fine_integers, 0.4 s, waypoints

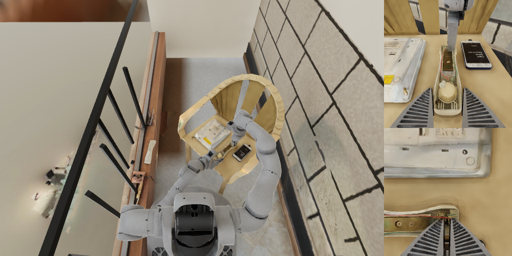R 597 -318 75, 4 0 -100, 68 -73 3, 9. L 500 -197 77, 53 -58 -62, -74 -67 0, 56. Camera -132 14 1352, 57 -2 -82, -2 -100 1
59731,-31822,7454,29111,11406,504,898,50000,-19712,7717,23260,-10353,11291,5635

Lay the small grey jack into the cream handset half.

59556,-31735,7453,29111,11406,504,2398,49989,-19703,7702,23258,-10357,11286,4847
